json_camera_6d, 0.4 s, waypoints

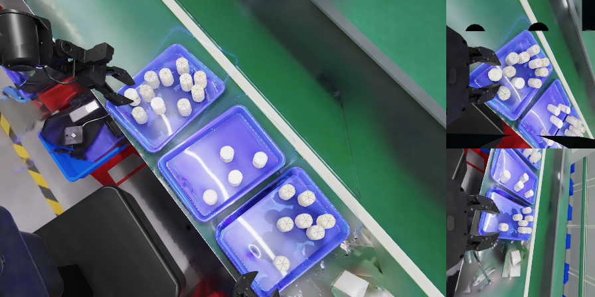R 99 334 805, 43 -28 86, 77 62 -18, 56. L -296 -178 1045, 49 24 84, 0 96 -27, 57. Camera 1021, 0 -28 -96
{"right": {"position": [0.099, 0.334, 0.805], "rotation": [0.479, -0.736, -0.479, 0.767, 0.616, -0.180], "gripper": 0.056}, "left": {"position": [-0.296, -0.178, 1.045], "rotation": [0.869, -0.137, -0.475, 0.002, 0.962, -0.274], "gripper": 0.057}}

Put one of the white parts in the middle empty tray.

{"right": {"position": [0.099, 0.334, 0.805], "rotation": [0.480, -0.735, -0.478, 0.765, 0.618, -0.181], "gripper": 0.056}, "left": {"position": [-0.296, -0.173, 1.060], "rotation": [0.870, -0.138, -0.473, 0.002, 0.961, -0.277], "gripper": 0.017}}
